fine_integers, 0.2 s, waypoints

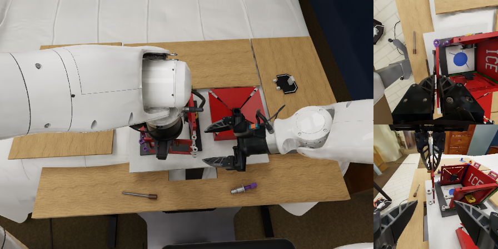R 314 -37 146, 9 86 -50, 99 -11 -1, 78. L 320 70 176, 1 -1 -100, 100 -9 1, 5. Camera 89 34 735, 44 -2 -90, -4 -100 0
31447,-3675,14553,-16876,-14943,-9622,7828,31990,6952,17596,23035,21126,28,486

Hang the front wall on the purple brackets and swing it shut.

31421,-3670,14550,-16867,-14950,-9610,7836,31793,7136,16685,23173,21157,73,0
